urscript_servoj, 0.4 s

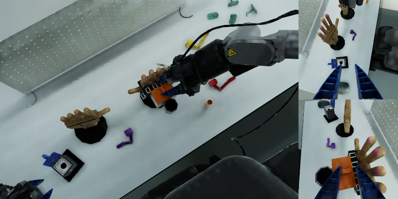R joints -49 -84 65 -112 61 -32 26, 346 -140 190, 17 69 -71, 98 -21 3, 32. L joints 38 88 47 -125 -57 -71 -31, 261 275 321, 15 -56 -82, -97 -26 0, 29. Camera 189 9 1055, 17 -10 -98, -53 -85 0
servoj([-0.8624, -1.4606, 1.1372, -1.9629, 1.0705, -0.5607, 0.4540]) # right
rq_move(175) # right
servoj([0.6617, 1.5298, 0.8287, -2.1783, -1.0027, -1.2331, -0.5438]) # left
rq_move(182) # left

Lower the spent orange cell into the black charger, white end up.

servoj([-0.7732, -1.6450, 1.1160, -2.0981, 1.0093, -0.5218, 0.3737]) # right
rq_move(174) # right
rq_move(179) # left
